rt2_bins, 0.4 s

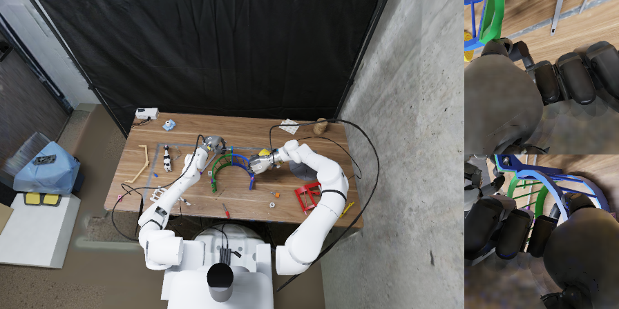R 559 -94 128, 66 42 -62, 48 -87 -7, 6, tips -65 -155 226, -65 -168 226, -31 -138 134, -12 -143 127, 7 -146 125. L 640 64 152, 7 -35 -93, 99 17 1, 19, tips -50 156 218, -50 185 219, -18 147 127, 0 153 117, 17 159 112. Camera -125 -11 1378, 51 2 -86, 5 -100 1

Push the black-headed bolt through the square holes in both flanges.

0 128 128 128 128 128 128 255 128 128 128 128 128 128 128 128 128 128 128 128 128 128 128 129 117 128 128 129 128 255 128 128 128 128 128 128 128 128 128 128 128 128 128 128 128
